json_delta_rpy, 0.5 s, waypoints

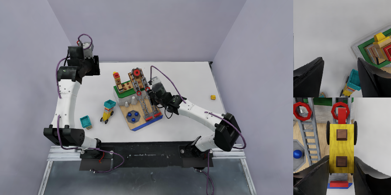R 299 -46 163, 72 34 -60, 44 -90 2, 31. L 382 296 329, 80 -2 -60, -2 -100 0, 56. Camera -173 14 950, 51 -2 -86, -1 -100 1

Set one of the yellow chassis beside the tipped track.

{"right": {"position": {"x": 4.6, "y": 3.4, "z": 0.3}, "rotation": {"roll": 2.5, "pitch": -2.3, "yaw": -0.4}, "grip": 0.19}, "left": {"position": {"x": 0.3, "y": -0.3, "z": -0.1}}}
